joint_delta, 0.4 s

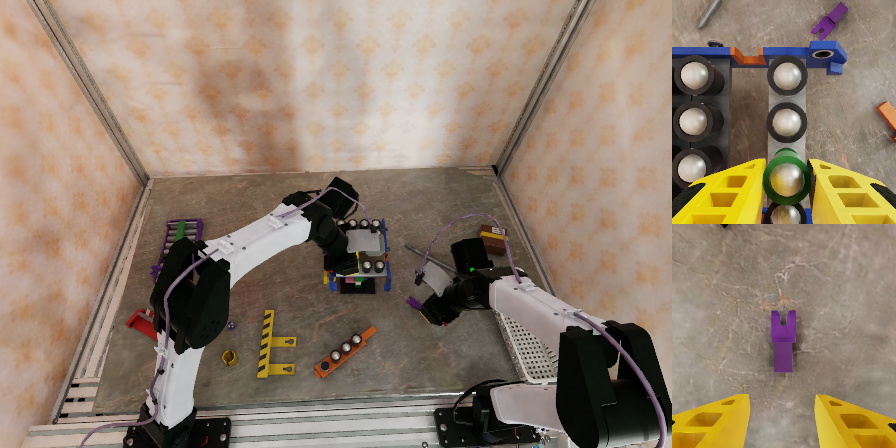R joints 5 75 36 -33 -13 -35, 249 -243 55, 28 26 -92, 68 -74 0, 37. L joints -38 120 102 -50 19 47, 330 -59 127, 5 -48 -88, -100 3 -8, 25. Camera -119 16 833, 62 -4 -78, -5 -100 2

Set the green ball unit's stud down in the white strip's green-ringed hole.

R500500500500500500501 L500501497503500500475
